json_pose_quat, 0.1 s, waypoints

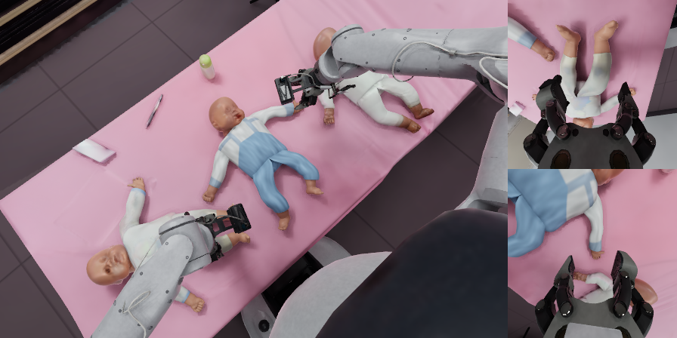R 498 -335 162, 28 31 -91, 92 -37 16, 71. L 310 116 143, 0 -11 -99, -97 24 -3, 94. Camera 239 29 924, 20 -15 -97, -62 -79 0
{"right": {"position": [0.498, -0.335, 0.162], "rotation": [0.047, -0.801, -0.559, -0.209], "gripper": 0.071}, "left": {"position": [0.310, 0.116, 0.143], "rotation": [0.031, 0.613, -0.788, 0.044], "gripper": 0.094}}

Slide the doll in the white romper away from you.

{"right": {"rotation": [0.052, -0.801, -0.559, -0.208], "gripper": 0.072}, "left": {"position": [0.310, 0.148, 0.148], "rotation": [0.011, 0.522, -0.853, 0.014]}}
